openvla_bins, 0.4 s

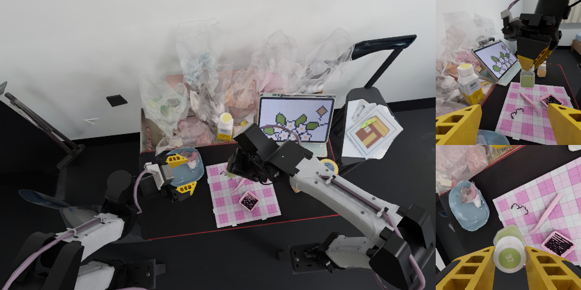R 60 67 768, -35 17 92, 90 33 28, 28. L -85 77 749, 91 -34 22, 40 85 -34, 68. Camera 882, -1 -39 -92

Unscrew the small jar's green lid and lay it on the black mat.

128 128 128 128 128 127 45 168 129 144 135 138 138 183
